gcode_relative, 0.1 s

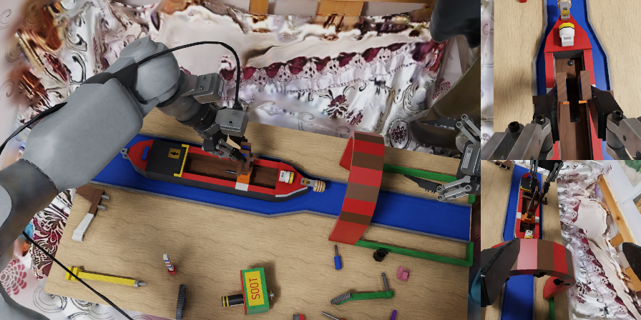R 492 -210 470, 46 74 -50, 87 -25 42, 89. L 566 64 272, -9 -50 -86, -98 17 0, 23. Camera 106 59 1290, 40 1 -92, 3 -100 0

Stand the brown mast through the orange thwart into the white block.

T1 G91 G1 X0.0 Y0.0 Z0.0 A0.0 B0.0 C0.0 S89.0
T2 G91 G1 X-0.5 Y-0.2 Z-1.3 A0.0 B0.0 C0.0 S0.0
